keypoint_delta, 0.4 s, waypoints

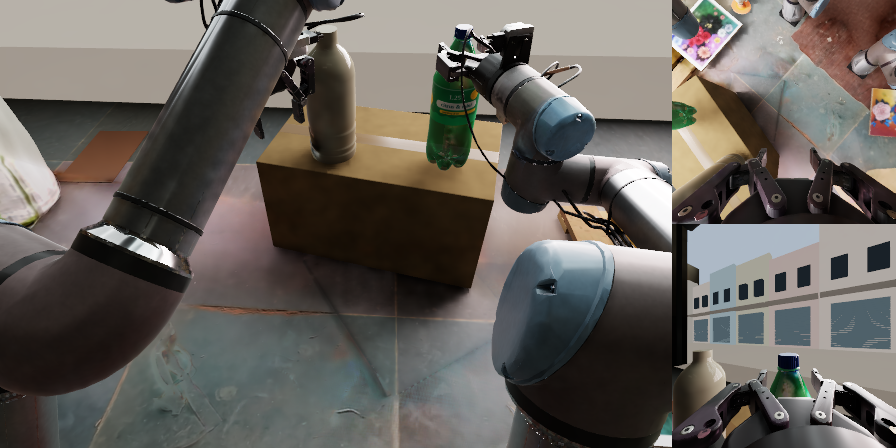R 214 334 811, -26 0 96, 96 0 26, 72. L -111 379 638, 1 100 -1, -81 0 -58, 70. Camera 866, -3 69 72, 100 5 0

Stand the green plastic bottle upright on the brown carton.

R511464461484499496514500504 L500500500497500497504500503
